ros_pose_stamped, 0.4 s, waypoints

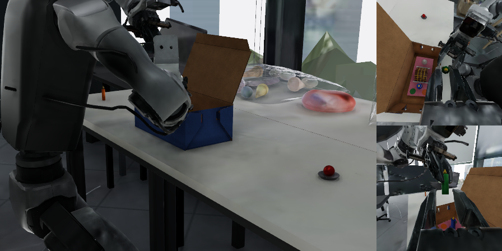R 222 -3 174, 39 88 27, 91 -41 0, 26. L 230 14 197, -3 -79 -62, -98 -11 19, 12. Camera -313 -909 326, 54 80 -27, 83 -56 0
right_pose: {position: {x: 0.2219, y: -0.0034, z: 0.1743}, orientation: {x: -0.508, y: -0.330, z: -0.668, w: 0.433}}
right_gripper: {position: 0.0258}
left_pose: {position: {x: 0.2303, y: 0.0135, z: 0.1974}, orientation: {x: 0.695, y: -0.569, z: 0.264, w: 0.350}}
left_gripper: {position: 0.0115}

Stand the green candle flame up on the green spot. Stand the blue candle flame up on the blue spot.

right_pose: {position: {x: 0.2340, y: -0.1200, z: 0.1331}, orientation: {x: -0.639, y: -0.255, z: -0.644, w: 0.335}}
right_gripper: {position: 0.0260}
left_pose: {position: {x: 0.2932, y: 0.0592, z: 0.1336}, orientation: {x: 0.728, y: -0.620, z: 0.219, w: 0.193}}
left_gripper: {position: 0.0000}
